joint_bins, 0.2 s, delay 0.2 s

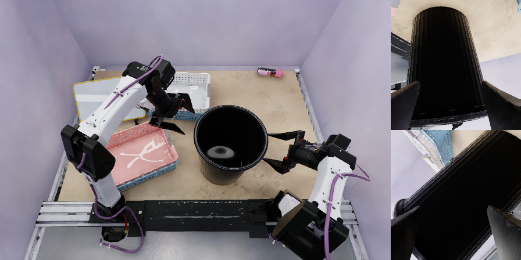R joints -39 55 40 -63 -57 44, 197 -260 173, 61 58 -54, -69 6 -72, 92. L joints -30 104 107 -82 22 -97, 274 40 221, -7 -40 -91, 91 -40 11, 89. Camera -110 11 857, 48 -1 -87, 0 -100 0

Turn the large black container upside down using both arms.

126 129 125 116 124 124 253 127 130 119 123 137 116 242
